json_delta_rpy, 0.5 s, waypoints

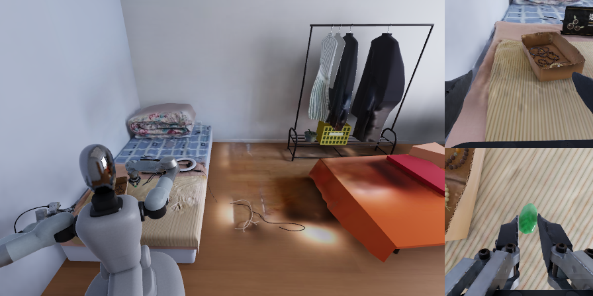R 682 -50 106, 42 10 -90, 20 -98 -1, 18. L 424 342 248, 93 -23 -28, -24 -97 -2, 92. Camera -924 -256 1275, 82 -29 -49, -33 -94 0

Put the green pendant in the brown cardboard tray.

{"right": {"position": {"x": 25.8, "y": 100.7, "z": 7.8}, "rotation": {"roll": 0.0, "pitch": -2.8, "yaw": 14.1}, "grip": 0.00}, "left": {"position": {"x": 0.0, "y": 0.0, "z": -0.2}}}
